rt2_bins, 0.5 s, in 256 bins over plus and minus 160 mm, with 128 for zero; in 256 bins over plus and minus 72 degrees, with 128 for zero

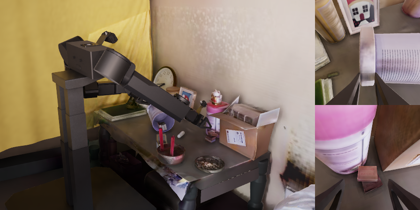R 614 -130 92, 77 -25 -59, -24 -97 10, 71. L 506 286 125, 70 -32 -64, -42 -91 0, 24. Camera -668 -1435 870, 55 76 -34, 81 -59 0

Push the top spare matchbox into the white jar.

0 145 123 106 127 127 128 71 128 128 128 128 128 128 255
